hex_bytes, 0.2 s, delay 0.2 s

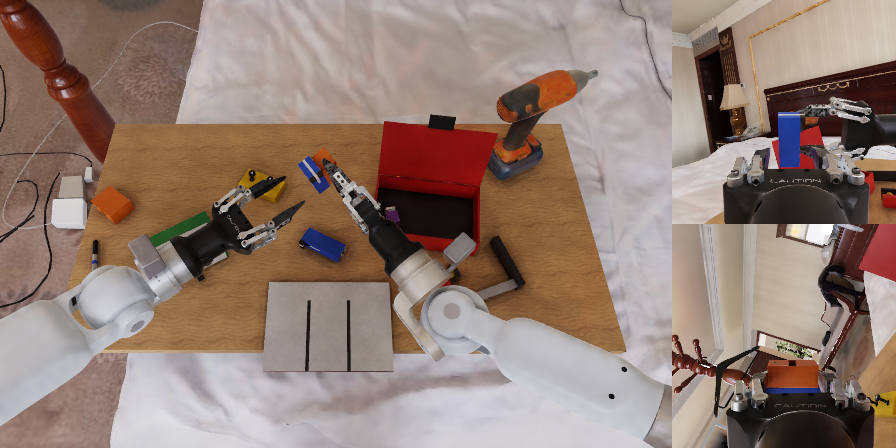R -12 637 465, -60 -12 79, 16 95 27, 60. L -76 648 431, 81 -4 59, 59 13 -80, 52. Camera 987, 0 87 50, 100 1 0

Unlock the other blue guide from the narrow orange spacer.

80080080080080080086A7FB7FC8DE8008008007BA
